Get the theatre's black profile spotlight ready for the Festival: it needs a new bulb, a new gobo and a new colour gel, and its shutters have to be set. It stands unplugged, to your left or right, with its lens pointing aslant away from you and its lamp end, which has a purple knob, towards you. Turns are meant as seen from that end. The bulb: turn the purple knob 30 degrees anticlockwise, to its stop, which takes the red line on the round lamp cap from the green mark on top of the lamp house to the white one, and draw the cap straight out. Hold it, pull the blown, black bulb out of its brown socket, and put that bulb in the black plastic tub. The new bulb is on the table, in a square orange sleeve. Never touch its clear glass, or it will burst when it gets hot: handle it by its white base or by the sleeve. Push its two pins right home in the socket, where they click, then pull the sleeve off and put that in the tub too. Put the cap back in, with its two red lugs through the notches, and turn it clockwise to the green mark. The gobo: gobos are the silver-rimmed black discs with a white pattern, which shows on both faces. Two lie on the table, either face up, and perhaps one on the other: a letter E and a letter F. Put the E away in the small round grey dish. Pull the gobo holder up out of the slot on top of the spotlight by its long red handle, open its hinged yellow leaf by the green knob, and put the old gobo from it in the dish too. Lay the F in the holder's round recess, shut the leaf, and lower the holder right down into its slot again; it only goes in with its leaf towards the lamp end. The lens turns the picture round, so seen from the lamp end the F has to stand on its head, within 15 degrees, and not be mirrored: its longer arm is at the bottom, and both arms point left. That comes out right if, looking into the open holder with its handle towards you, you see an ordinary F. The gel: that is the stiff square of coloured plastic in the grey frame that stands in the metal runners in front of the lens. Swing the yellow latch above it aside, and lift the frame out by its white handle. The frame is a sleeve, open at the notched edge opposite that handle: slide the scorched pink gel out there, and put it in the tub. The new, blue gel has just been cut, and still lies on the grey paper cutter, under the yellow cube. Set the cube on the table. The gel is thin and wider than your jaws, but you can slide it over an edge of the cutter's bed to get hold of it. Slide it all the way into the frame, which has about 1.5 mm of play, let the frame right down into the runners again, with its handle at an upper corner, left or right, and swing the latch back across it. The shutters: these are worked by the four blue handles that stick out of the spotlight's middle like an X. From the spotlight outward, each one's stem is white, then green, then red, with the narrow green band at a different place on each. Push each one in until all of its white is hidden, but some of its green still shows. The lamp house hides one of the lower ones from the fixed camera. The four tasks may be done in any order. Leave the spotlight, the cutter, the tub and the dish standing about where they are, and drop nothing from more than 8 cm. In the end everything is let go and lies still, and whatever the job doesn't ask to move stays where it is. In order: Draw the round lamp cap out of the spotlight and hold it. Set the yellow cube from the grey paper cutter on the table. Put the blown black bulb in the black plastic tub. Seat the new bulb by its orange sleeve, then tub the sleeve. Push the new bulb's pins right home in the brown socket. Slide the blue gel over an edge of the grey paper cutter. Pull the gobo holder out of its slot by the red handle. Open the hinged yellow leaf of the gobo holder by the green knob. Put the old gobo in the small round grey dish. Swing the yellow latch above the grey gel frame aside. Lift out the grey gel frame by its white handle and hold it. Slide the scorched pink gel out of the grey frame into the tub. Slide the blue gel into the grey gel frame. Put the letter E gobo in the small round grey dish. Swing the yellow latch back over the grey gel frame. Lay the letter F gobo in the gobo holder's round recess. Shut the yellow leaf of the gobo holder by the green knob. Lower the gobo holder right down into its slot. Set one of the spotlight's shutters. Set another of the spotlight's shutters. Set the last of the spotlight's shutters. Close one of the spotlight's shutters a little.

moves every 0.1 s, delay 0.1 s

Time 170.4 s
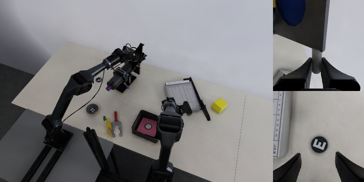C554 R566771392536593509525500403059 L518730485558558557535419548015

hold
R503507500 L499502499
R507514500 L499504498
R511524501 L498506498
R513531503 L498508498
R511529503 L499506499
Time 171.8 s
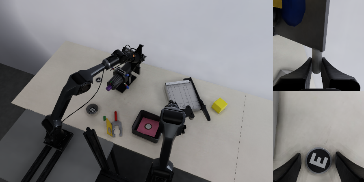C554 R572784392536593508523500403059 L517732484558558556535419548015

R498503499
R498503499
R498502498
R498502498
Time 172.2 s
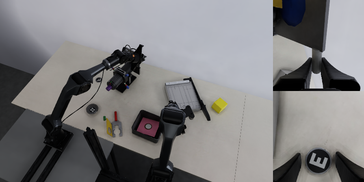C554 R572784392536593509524499403059 L517732484558558556534419548015

R499502498
R499502499
R499502499
R499502499
R499502499499501500460 L500501500
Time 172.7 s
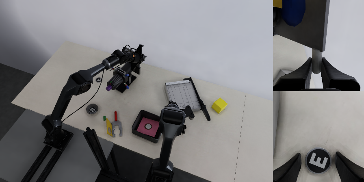C554 R572784392536593509525500403059 L517732484558558556534419548015

R499502499499501500460 L500502500
R499501500500501500460 L500503500
R499500500500501500460 L500503500
R499501500500501500460 L500504500
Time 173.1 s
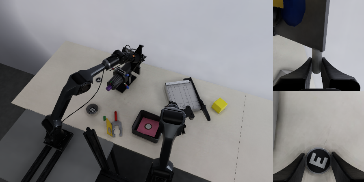C554 R572784392536593509525499403045 L517732484558558556534419548015

R499501500500501500460 L500504500
R499493500 L500505500
R499486500 L501506500
R499479500 L501506500
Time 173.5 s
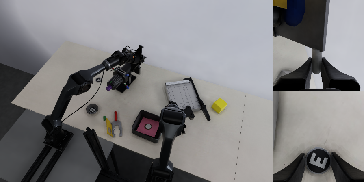C554 R572784392536593509524500403045 L517734484558559556534419548015

R500473501 L500505500
R502475502 L500504501
R503481504
R503485506
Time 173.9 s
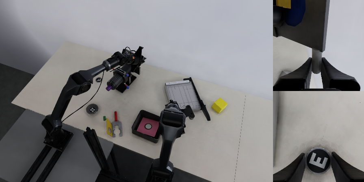C554 R571781390535594507524499403045 L517735484558558556534419548015

R504487506
R504487507
R504487507
R503489505
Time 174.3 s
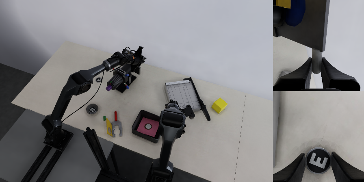C554 R571779391535593508524499403045 L517735484558558556534419548015

R502493503
R500497501
hold
hold
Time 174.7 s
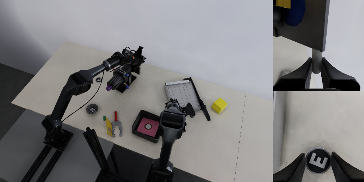C554 R572777392536593508524500403045 L517735484558558556534419548015

hold
L500504500
L501508500
L501516501
L501523501
L501527501
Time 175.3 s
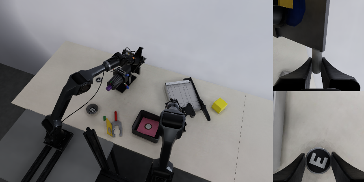C554 R572777392536593508524500403045 L517737484559558557533419548015

L501528501
L500522501
L500517501
L500512500
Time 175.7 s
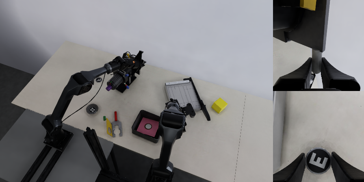C554 R572777392536593508524500403045 L517745484558558557534419548015

L500509500
L500507500
L500505500
L499504500
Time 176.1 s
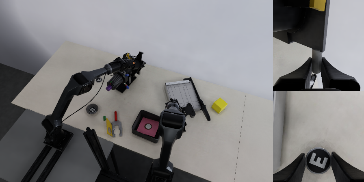C554 R572777392536593508524500403045 L517747484558558557534419548015

L499504500
L500504500
L500502500
L500502500
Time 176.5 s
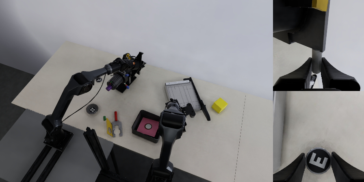C554 R572777392536593508524500403045 L517747484558558557534419548015

L500502500
L500501500500500500521
L500502500500500500521
L500501500500500500516
L499502499
L498503498
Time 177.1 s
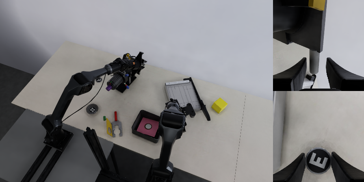C554 R572777392536593508524500403045 L518747485559557557533418547034

L498503498
L498503499
hold
hold
